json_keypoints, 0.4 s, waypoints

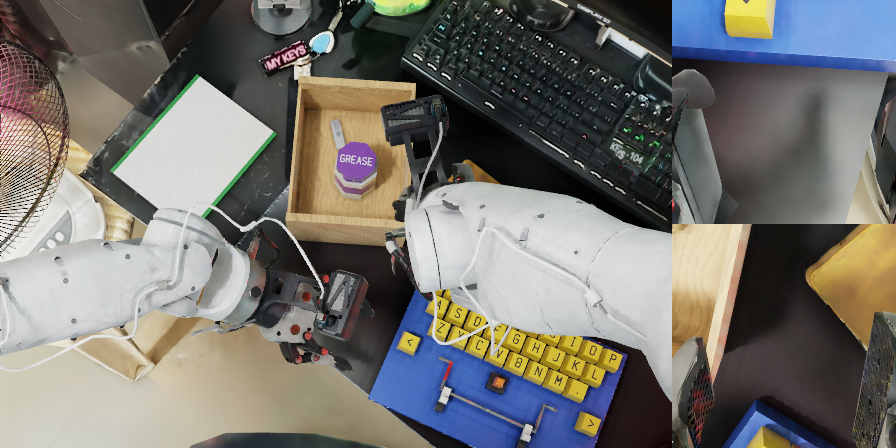R 498 -60 127, 48 9 -87, 35 -93 9, 54. L 315 9 77, -11 -81 -58, -99 14 -1, 54. Camera 186 4 1079, 25 4 -97, 17 -98 0
{"right": {"points": [440.4, -71.2, 231.4, 485.0, -25.7, 123.2, 511.0, -94.3, 130.2]}, "left": {"points": [328.0, 105.3, 146.9, 278.5, 13.8, 76.5, 352.0, 3.3, 77.5]}}

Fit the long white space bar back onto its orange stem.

{"right": {"points": [433.3, -137.2, 235.1, 457.9, -93.5, 120.2, 497.4, -153.8, 128.6]}, "left": {"points": [306.4, 14.6, 164.6, 262.4, -65.4, 81.0, 322.0, -76.7, 82.4]}}
